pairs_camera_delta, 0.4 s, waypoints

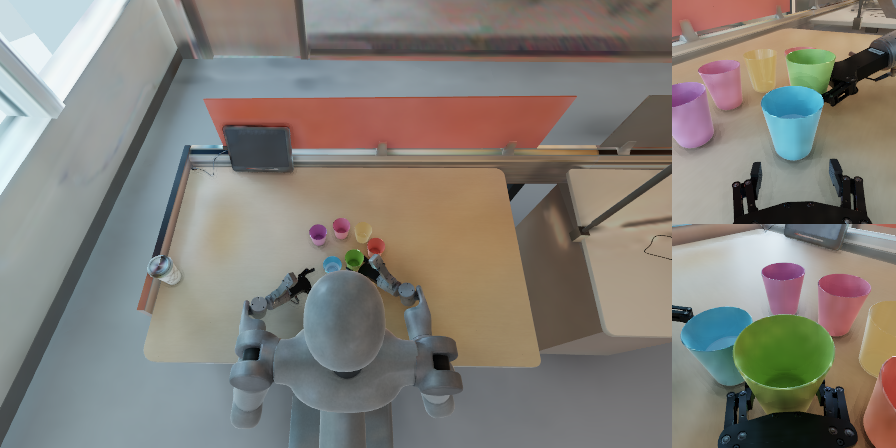R 76 165 1410, -74 -39 55, 63 -69 37, 61. L -79 219 1387, 81 -37 46, 56 73 -40, 70. Camera 1366, 0 -48 -88

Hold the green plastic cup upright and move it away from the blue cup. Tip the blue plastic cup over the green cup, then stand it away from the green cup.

R: grip=-41 | L: position x=+62 y=-26 z=+37 rotation rx=-0.2 ry=+0.6 rz=+0.8 grip=+1
